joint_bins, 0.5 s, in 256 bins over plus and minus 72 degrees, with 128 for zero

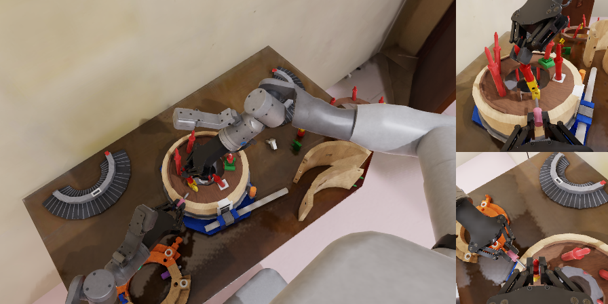R joints 39 51 -52 -96 47 38 35, 455 -92 188, 27 71 -65, 86 -48 -17, 8. L joints -29 38 62 -83 -38 -5 -30, 420 -40 125, 27 -92 -27, -96 -28 0, 11. Camera 130 48 901, 37 -31 -88, -65 -76 0

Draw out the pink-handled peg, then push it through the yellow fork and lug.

127 128 127 129 127 126 128 0 128 128 128 128 128 128 128 0
